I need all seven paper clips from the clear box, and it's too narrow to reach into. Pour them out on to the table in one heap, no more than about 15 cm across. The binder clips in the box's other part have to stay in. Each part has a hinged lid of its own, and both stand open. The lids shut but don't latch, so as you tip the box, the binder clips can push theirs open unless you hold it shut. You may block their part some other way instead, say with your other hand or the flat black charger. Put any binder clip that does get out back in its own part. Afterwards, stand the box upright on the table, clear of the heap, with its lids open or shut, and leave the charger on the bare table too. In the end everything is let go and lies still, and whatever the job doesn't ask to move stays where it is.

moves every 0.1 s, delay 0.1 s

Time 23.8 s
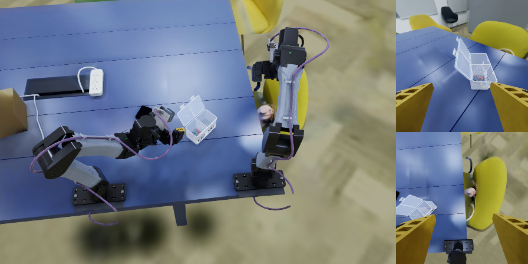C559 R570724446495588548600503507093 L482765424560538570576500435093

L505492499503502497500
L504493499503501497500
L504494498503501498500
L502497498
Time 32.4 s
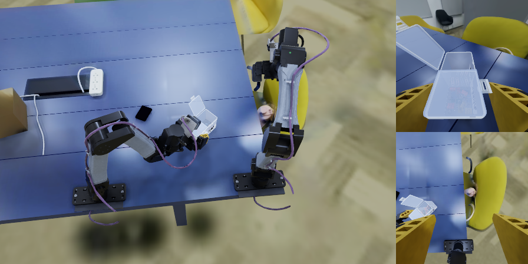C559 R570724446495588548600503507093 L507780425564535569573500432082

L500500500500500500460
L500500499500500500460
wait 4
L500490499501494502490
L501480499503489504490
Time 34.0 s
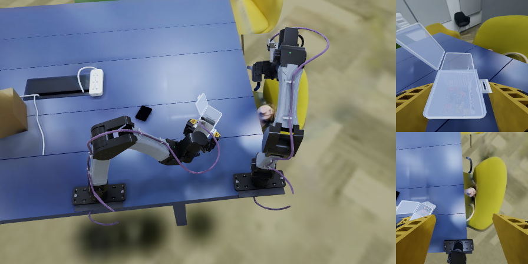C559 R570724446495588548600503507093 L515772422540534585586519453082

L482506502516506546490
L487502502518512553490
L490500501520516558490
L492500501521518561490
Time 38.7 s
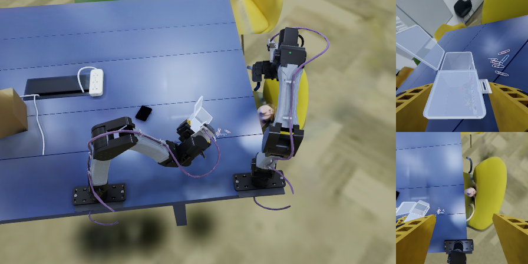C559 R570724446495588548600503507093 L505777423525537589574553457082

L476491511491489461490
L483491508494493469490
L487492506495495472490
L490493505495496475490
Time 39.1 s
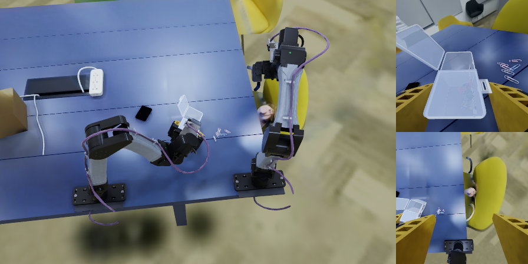C559 R570724446495588548600503507093 L497778426524537590590527465082

L490494505495496477490
L491494504496497480490
L493496503497499484490
L495498502498500487490
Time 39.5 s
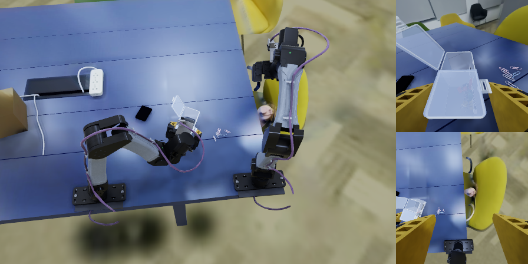C559 R570724446495588548600503507093 L494779427525536590594512469082

L495501502498500489490
L496502502498500490490
L497502502498501492490
L497502501498501493490
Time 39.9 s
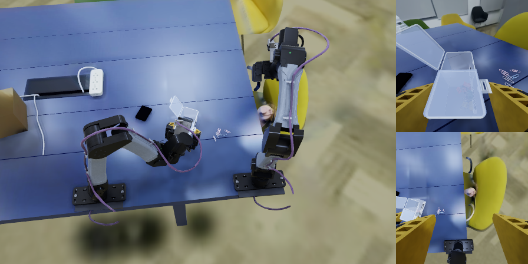C559 R570724446495588548600503507093 L494779427526535590595507470082

L497502501499501494490
L496503501499501495490
L497503501499501495490
L496503501498501495490
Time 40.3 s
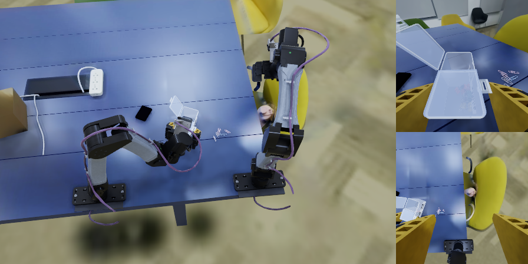C559 R570724446495588548600503507093 L494779427526535590595505470082

L498502501498501496490
L500501500499502497490
hold
L500501499499501500514
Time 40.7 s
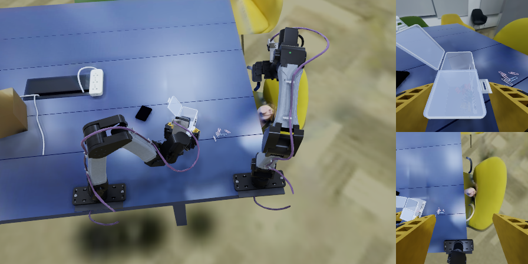C559 R570724446495588548600503507093 L493779428528534590595501470082

L500501499499501501511
L500501499499501501510
hold
hold
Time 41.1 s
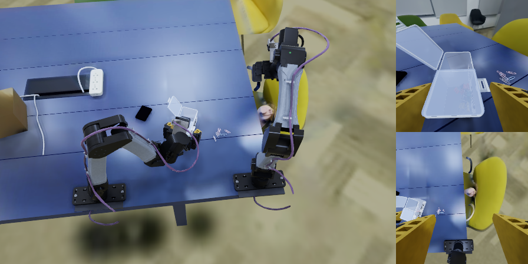C559 R570724446495588548600503507093 L494780427530535589595500468092

L498500500
L497490497501500499500
L496480495502501496500
L494465485504503492500
L495453477505505488500
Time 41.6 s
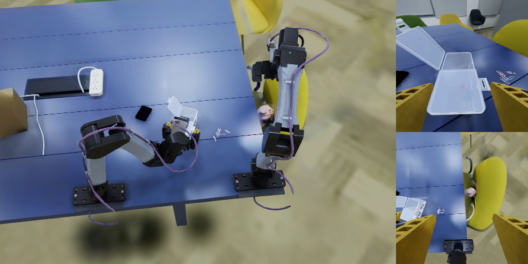C559 R570724446495588548600503507093 L492777427530534589595498468092

L494455468505508488500
L495462462504510489500
L495478470503508494500
L498488480502505497500
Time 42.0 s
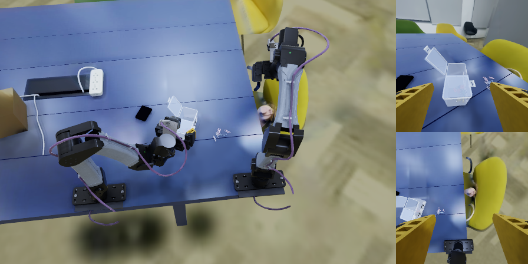C559 R570724446495588548600503507093 L489764418541524588591487461092

L500494488501503499500
L500495489501503499500
L499493488501503498500
L499493490501503498500
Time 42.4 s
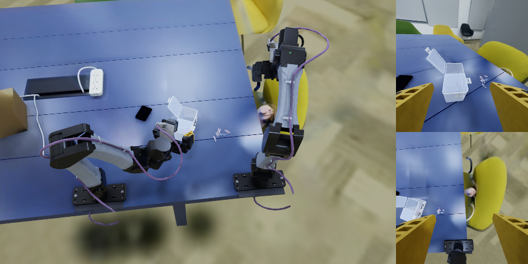C559 R570724446495588548600503507093 L488762414545523587589485458092

L501495492
L502497494
L502497495
L502497495
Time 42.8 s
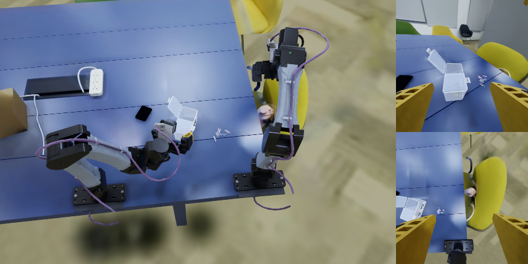C559 R570724446495588548600503507093 L488761413546522586589484457092

L502497495
L502498496
L501499498
hold
hold
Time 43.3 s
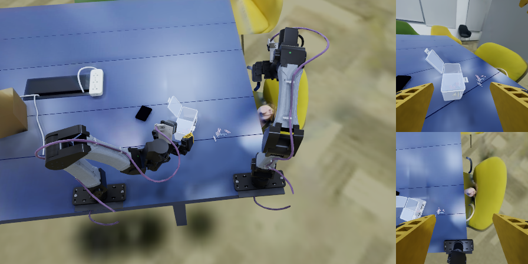C559 R570724446495588548600503507093 L488760412547521586588484455092

hold
hold
hold
hold
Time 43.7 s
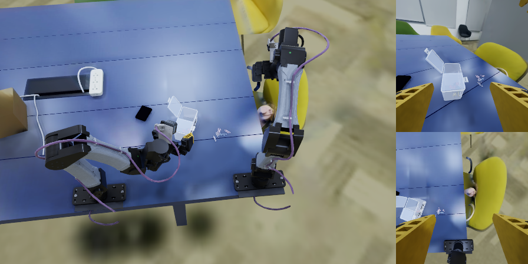C559 R570724446495588548600503507093 L488760412547521585588484455092

hold
hold
hold
hold
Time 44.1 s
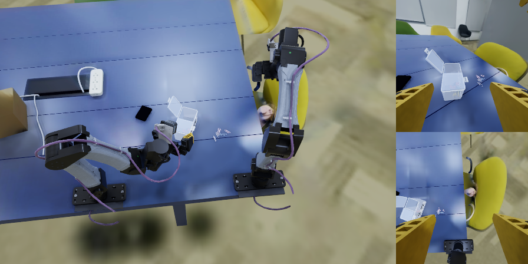C559 R570724446495588548600503507093 L488760412547521585588484455092

hold
hold
hold
hold
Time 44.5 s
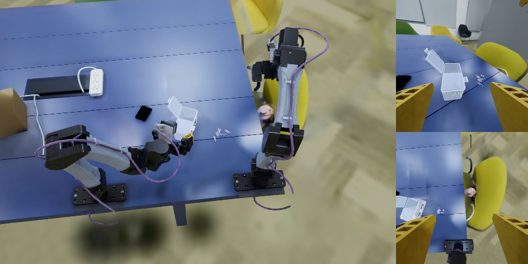C559 R570724446495588548600503507093 L488760412547521585588484455092

done
